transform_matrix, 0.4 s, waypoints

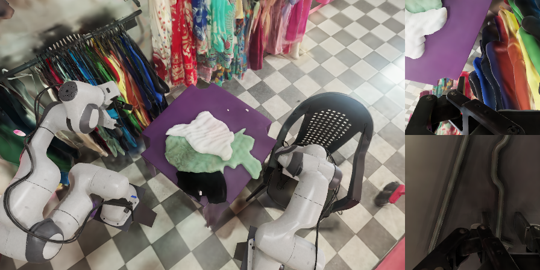R 530 -472 -276, -7 14 -99, 12 99 13, 35. L 349 451 380, 46 -3 -89, 2 100 -2, 88. Camera -97 -93 1292, 41 14 -90, 32 -95 0
right matrix: -0.991 0.115 -0.071 0.530 0.105 0.985 0.136 -0.472 0.085 0.127 -0.988 -0.276; gripper: 0.035
left matrix: -0.888 0.022 0.460 0.349 0.008 0.999 -0.032 0.451 -0.460 -0.025 -0.887 0.380; gripper: 0.088

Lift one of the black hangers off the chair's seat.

right matrix: -0.991 0.114 -0.069 0.531 0.104 0.986 0.133 -0.472 0.083 0.125 -0.989 -0.277; gripper: 0.033
left gripper: 0.084
